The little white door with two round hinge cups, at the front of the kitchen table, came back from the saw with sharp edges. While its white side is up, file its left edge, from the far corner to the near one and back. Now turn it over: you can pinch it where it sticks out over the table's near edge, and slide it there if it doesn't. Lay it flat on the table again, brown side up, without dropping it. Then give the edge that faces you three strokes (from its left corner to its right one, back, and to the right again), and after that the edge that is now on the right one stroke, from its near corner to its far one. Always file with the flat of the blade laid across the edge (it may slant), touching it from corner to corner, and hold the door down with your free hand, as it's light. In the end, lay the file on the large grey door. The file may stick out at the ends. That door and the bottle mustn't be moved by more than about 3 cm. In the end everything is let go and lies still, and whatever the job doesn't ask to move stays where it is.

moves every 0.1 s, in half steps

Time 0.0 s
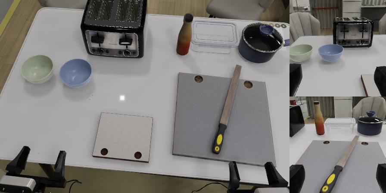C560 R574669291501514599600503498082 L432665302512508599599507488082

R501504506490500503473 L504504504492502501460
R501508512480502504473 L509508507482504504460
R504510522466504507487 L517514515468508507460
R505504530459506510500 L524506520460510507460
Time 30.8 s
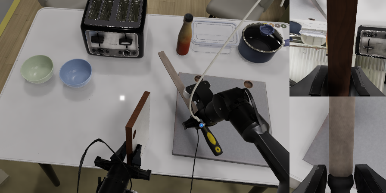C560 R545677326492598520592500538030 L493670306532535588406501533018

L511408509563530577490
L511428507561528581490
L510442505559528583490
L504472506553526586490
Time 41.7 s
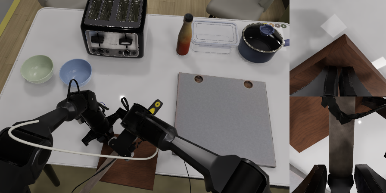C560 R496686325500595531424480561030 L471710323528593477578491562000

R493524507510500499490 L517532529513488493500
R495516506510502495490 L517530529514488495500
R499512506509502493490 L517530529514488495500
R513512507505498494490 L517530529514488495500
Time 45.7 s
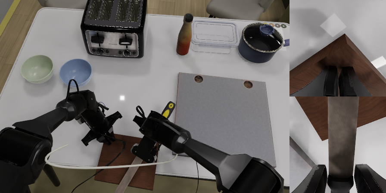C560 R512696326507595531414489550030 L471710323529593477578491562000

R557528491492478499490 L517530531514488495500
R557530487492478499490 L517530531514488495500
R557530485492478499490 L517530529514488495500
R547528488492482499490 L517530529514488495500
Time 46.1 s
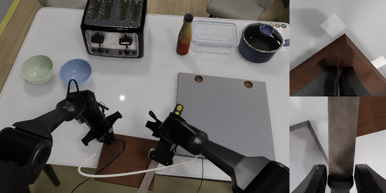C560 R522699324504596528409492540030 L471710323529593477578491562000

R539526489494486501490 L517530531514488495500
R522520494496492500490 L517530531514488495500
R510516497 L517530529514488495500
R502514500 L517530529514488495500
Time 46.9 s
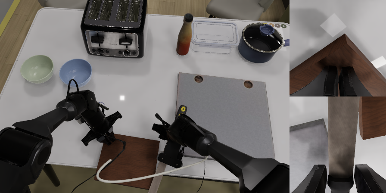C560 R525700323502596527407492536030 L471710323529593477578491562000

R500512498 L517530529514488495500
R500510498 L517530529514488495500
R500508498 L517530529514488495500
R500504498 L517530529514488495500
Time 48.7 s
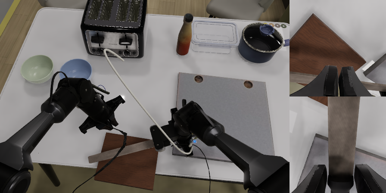C560 R530696321503599512480489597030 L476682327532595498581474552000

R520508524503582506490 L540432541535502483500
R516502525503582508490 L539440539533502483500
R514498525505582508490 L539446539533504483500
R512494525505582510490 L539452537533504485500
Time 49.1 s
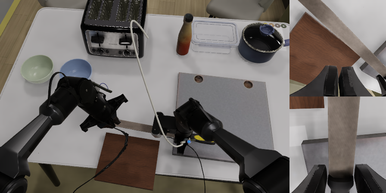C560 R533699323506599510526489596030 L478678326533594501584470546000

R512492523505582510490 L541456537531506485500
R512490521505582512490 L543460536531506485500
R510488519503582512490 L543464538529504483500
R510486519503582512490 L543468538529504483500
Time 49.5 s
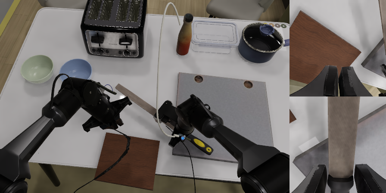C560 R535700326507599509565488575030 L481677325532595501587470539000

R508484517503582514490 L546470542529504483500
R507484515503582514490 L546470544529504483500
R509484515501582514490 L548472544529504483500
R511486517501582512490 L548474546531504483500
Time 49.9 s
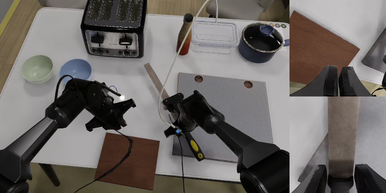C560 R537700328506600508592492538030 L483677324532595502589469533000

R513486517501582510490 L548474546531504483500
R517490517501582510490 L546472546531504483500
R519492516501582508490 L546470546529502483500
R522498518503578508490 L539480537525504486500
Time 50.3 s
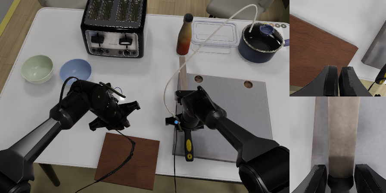C560 R540702330506600505600495494030 L486677324532595503591469526000

R520502518503576506490 L533488529519504488500
R517504517503562506490 L524496522513504493500
R513504515503550506490 L517504515510504495500
R507500513503532506490 L511508509506502496500
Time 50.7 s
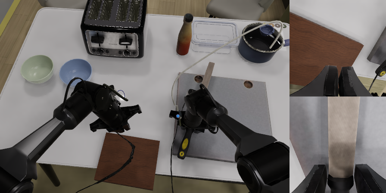C560 R543705331506600502592495461030 L485680322528596499594473522000

R501496512504522504490 L508508505504502496500
R499490508504512504490 L515502513507498493500
R499486508504506502490 L520494522511496489500
R499484508 L525490530515496487500
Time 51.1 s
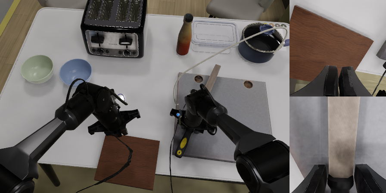C560 R543706331506600502589496455030 L484682320525597495595477521000

R499484506 L527488530515496487500
R499484506 L527488530515494485500
R499482506 L527486532517494485500
R499492506502500504490 L525488530515494487500
R498502504498500504490 L522488526513496489500
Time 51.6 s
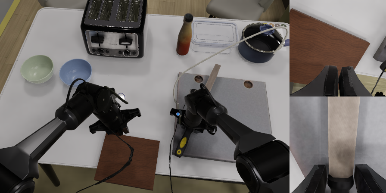C560 R543706332505600502589497455030 L485682321527596498594474521000

R500512504496500504490 L516490519509496491500
R500520502492500505490 L511492513507498493500
R500520500492500505490 L507494507506498496500
R498516498494500504490 L502496504
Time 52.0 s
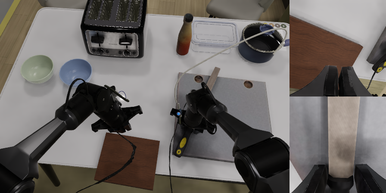C560 R543709332503600499589497454030 L487681323530595501593471521000

R498508500
hold
hold
hold
hold
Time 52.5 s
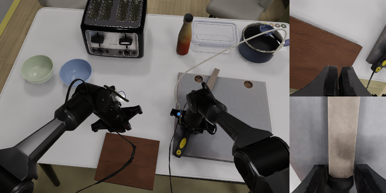C560 R543710332502600498589497454030 L487681323530595502593470521000

R498500500500498500527 L500500500500500500540
R500500500500498500527 L500500500500500500540
R500500500500500500522 L500500500500500500540
R502502496 L500500500500500500525
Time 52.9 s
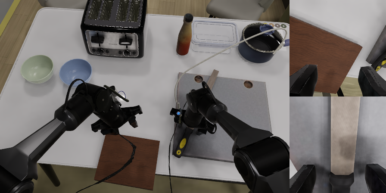C560 R543709332502600499589498455055 L487681323530595502593470521048

R502504496 L500500500500500500512
R502504496
R502502496
R502502496
R502502496
R501480492496500500500 L502500502
R503456486492500499500 L504502502500502502500
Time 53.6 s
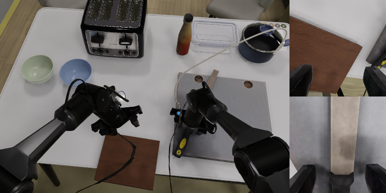C560 R543709332502600498589497455055 L487681323530595502593470521056

R510438517505504508500 L551514510513518511500
R517428553515506517500 L594526520528534522500
R523428584528508522500 L627530529540544525500
R526430596532508523500 L635526535546546524500
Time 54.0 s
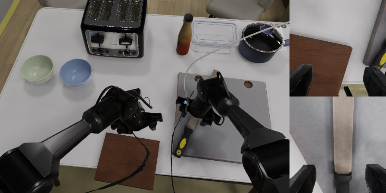C560 R546699340494600505587508451055 L502686324522597508598478498056

R526430596534508523500 L635518535550546522500
R526426596536508523500 L637512534554548519500
R528430588534508519500 L631510531554546517500
R527432582532508517500 L627508527551544514500
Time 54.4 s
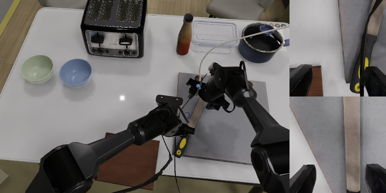C560 R552691353485597521582524448055 L525692326516595525594493467056

R522444564525506512500 L600504522541534511500
R516456551519504510500 L578498519533526507500
R509470533513500507500 L550490518524518502500
R504478522508500503500 L530484518518512500500
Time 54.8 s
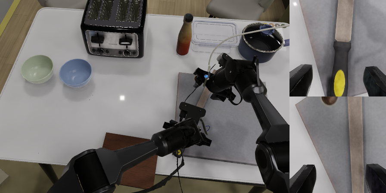C560 R556686359482594528580531448055 L537699325515593532589501455056

R499482514506498501500 L516474521516508499500
R495486512506500501500 L510464523516506497500
R495488512506500503500 L508460523516504497500
R495488512506500503500 L506460524514504497500
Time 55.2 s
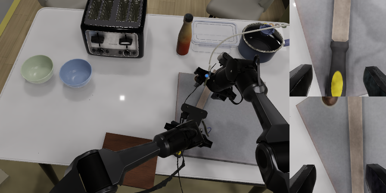C560 R556685359482594528580531448055 L538700325515593533588502453056

R495488512506500503500 L506460524514504497500
R497488512506500501500 L504462524514504497500
R497490510506500501500 L502468518512502497500
R499494508 L501474512508502497500
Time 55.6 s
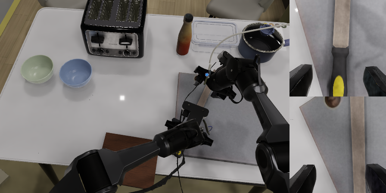C560 R555684360481594529580532449055 L539697327516592536588504452056

R499496506 L503480508
R500498502 L502488504
R500498502 L500494502
L500498502
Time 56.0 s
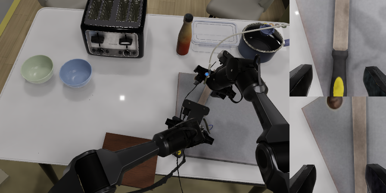C560 R555684361481593530580533449055 L539695327517591537588504452056

hold
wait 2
L503524508
L507548515500502502500
L516572527500504502500
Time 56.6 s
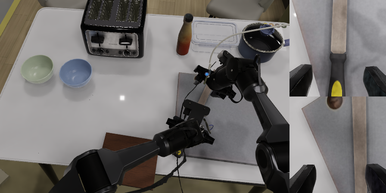C560 R555684361481593530580533449055 L540698328518591538587503451056

L519592535500506502500
L512592525498502502500
L503584514
L498560504498498500500
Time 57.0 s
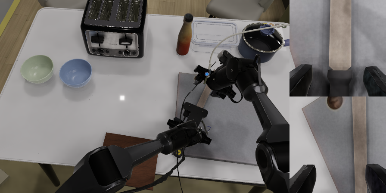C560 R555684361481593530580533449055 L542710333519590538586503449056

L496546496
L487546493494496504500
L483544491493496509500
L483544489493496509500
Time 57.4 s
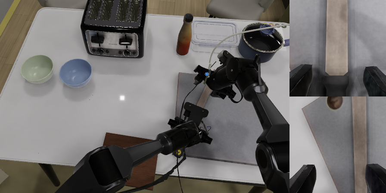C560 R555684361481593530580533449055 L544710333522589539586502449056

L483544489493496509500
L483544489493496509500
L483544489493496509500
L483542491493496509500
L483542491493496509500
R500500500500500500460 L483540491493496509460
R500500500500500500460 L483542491493496509460
R500500500500500500460 L483542489493496509460
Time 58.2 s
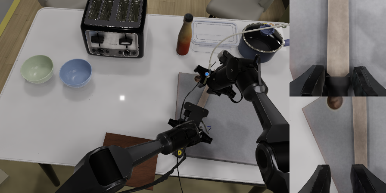C560 R555684361481593531580533449012 L544710334522589540586502449029

R500500500500500500479 L483536489493496509472
L483536489493496509472
L483536489493496509472
L483536489493496509490
L483536489493496509490
L496486494504498500490
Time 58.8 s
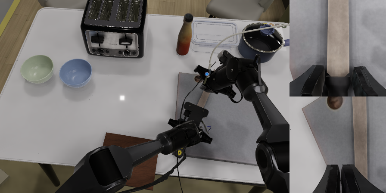C560 R555684361481593531580533449000 L544710334522589540586502449029

L506438499515502491490
R452498482494484503500 L468418483508520497490
R406496462487468507500 L435400465498540502490
R371504447483456510500 L410390454492554505490
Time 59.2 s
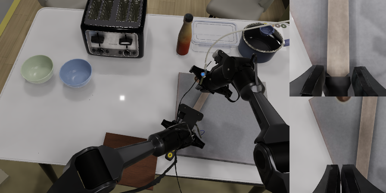C560 R548682359476593527583534455000 L534705329520591535579506439029

R356516440481452510500 L401394448490558503490
R362528438481452510500 L393418443488558503490
R366534437481454510500 L384438438484556503490
R372536437483456510500 L380456438484556501490
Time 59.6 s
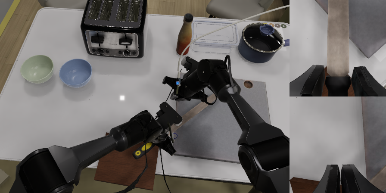C560 R526686351466593513590536475000 L513694320523596518556503417029

R372536439485458509500 L380464438482552498490
R372536435487458511500 L384470438483550491490
R374534431487458511500 L386476437485548487490
R373534423487458513500 L390482431487548483490
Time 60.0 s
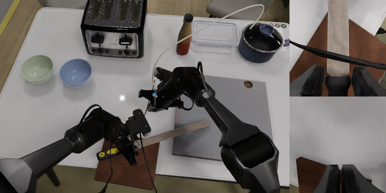C560 R506691343460592501591540494000 L489690310526596503530494405029

R372532417487458513500 L394486429486548479490
R374532412487458513500 L397494422488548477490
R376532412489458515500 L401500420490546477490
R388532415489460515500 L407510422492544481490
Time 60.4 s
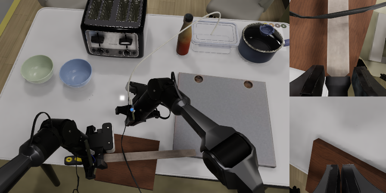C560 R486697332455589489588546513000 L468689300533594494503493400029

R399532418489462513500 L413516423495544484490
R422526434491472511500 L434520433493536489490
R443520447491478509500 L453520444489530491490
R465510461493486507500 L476514458487520493490
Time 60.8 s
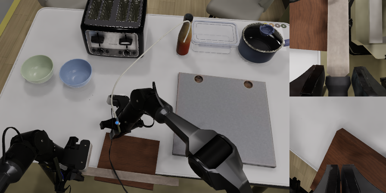C560 R474703324454586480583550524000 L453692293532594492483497401029

R476504472495490506500 L493510464483512491490
R484504479494494504500 L502508480487506493490
R488508481494496504500 L505510492494502497490
R492518479492496503500 L504514500498500498490
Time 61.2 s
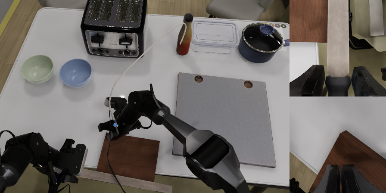C560 R473705324453586480582551526000 L449692292529596494479500402029

R496528474492496501500 L504516504500500498490
R498528472490496501500 L504514504500502498490
R498524472490496501500 L504512502500502498490
R498530474490496501500 L510510497494500497490
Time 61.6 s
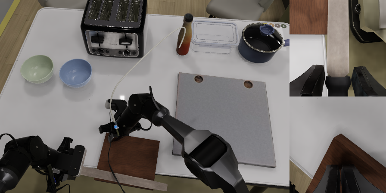C560 R473709324453586480582551526000 L447694295525597501477507403029

R498542474490496501500 L513508493490498495490
R500540472490498499500 L517508489487498493490
R502538472488498497500 L519508488487498491490
R505538469488498495500 L521508488485498491490
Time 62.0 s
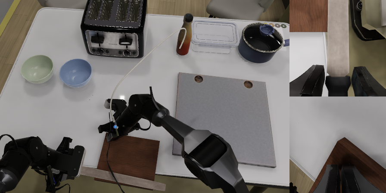C560 R471709324450585481580553527000 L446694295524597502476508403029

R507538469488498495500 L521508488485498491490
R507538469488498495500 L519506488487498491490
R507538469488496495500 L515502491489498493490
R507538467488496495500 L509500493494500495490
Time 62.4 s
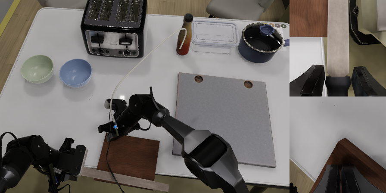C560 R471709324450585482580553527000 L448695294526596499478505403029

R507538469487496493500 L504500496
R507538467487498493500
R509538469485498493500
R509538469485498493500
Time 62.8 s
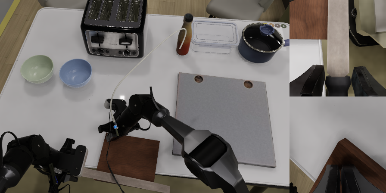C560 R471709324450585482580553527000 L449695293528596497477503403029

R509538469487498493500
R509538467487498493500
R507542467485498493500 L498514502502498500490
R509548469485498493500 L496528504506498501490
R509550469485498493500 L494534504506498505490
R509554467485498493500 L492532503505498512490
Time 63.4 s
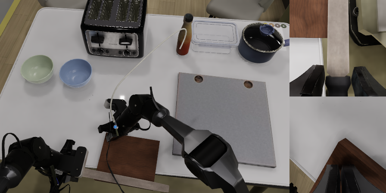C560 R471709324450584482580554527000 L449698294527596499478505403029

R509554467487496493500 L494518504507500513490
R509554467485496493500 L493508509507498515490
R511554467485496491500 L489506513507494513490
R511554467485498491500 L487504517509490511490
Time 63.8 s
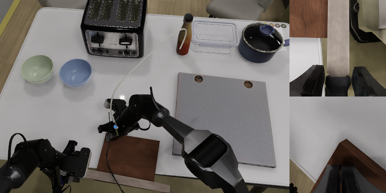C560 R471709325449584482580554528000 L449699294523597499479504402029

R511554467485498491500 L488500527511484511490
R511554467485498491500 L489496535513478509490
R511554467485498491500 L491492541513474509490
R511554467485498491500 L494490545515474507490
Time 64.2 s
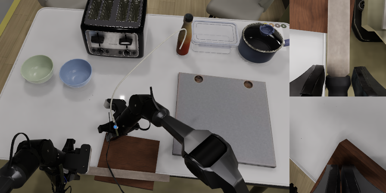C560 R471709325449584482580554528000 L448699296519598503490505401029

R511554467485498491500 L498490542514474505490
R511554467485498491500 L501492540514474505490
R511554467485498491500 L503492540514474505490
R511554467485498491500 L505490540514474503490
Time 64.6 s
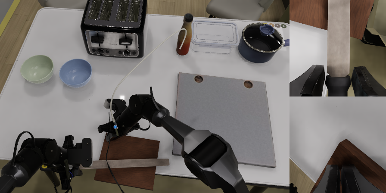C560 R471709325449584482580554528000 L449698299517598507504506400029

R511554467485498491500 L508488542514474503490
R511554467485498491500 L512488541516476503490
R511554467485498491500 L516486543518476502490
R511554467485498491500 L518486543518476500490
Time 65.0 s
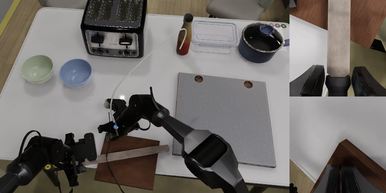C560 R471709325449584482580554528000 L451698302514598510516508402028

R511554467485498491500 L518484541518478500490
R511554467485498491500 L515484539518482500490
R511554467485498491500 L511486535516490501490
R511554467485498491500 L507486534516496501490
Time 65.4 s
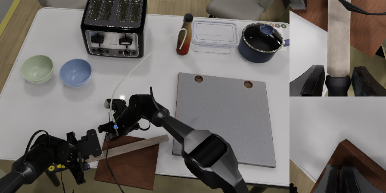C560 R471709325449584482580554528000 L454698303512598512527509404028

R511554467485498491500 L503486532516500501490
R511554467485498491500 L503486530516502501490
R511554467485498491500 L502486528516502501490
R511554467485498491500 L502486528516502501490
